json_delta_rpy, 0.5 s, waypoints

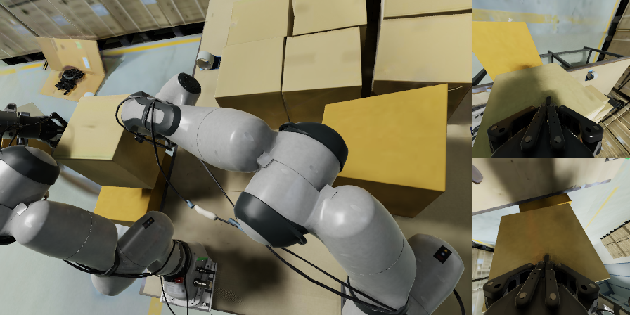R 372 442 357, -14 83 -54, -95 4 31, 0. L 387 720 378, 30 -45 -84, 94 -1 35, 0. Camera -1 -205 1038, 37 35 -86, 13 -94 -32

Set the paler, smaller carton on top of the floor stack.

{"right": {"position": {"x": -31.4, "y": 70.8, "z": -18.7}, "rotation": {"roll": 2.6, "pitch": 0.1, "yaw": -1.0}}, "left": {"position": {"x": -36.0, "y": 37.2, "z": -31.2}, "rotation": {"roll": -3.2, "pitch": -1.0, "yaw": -3.7}}}
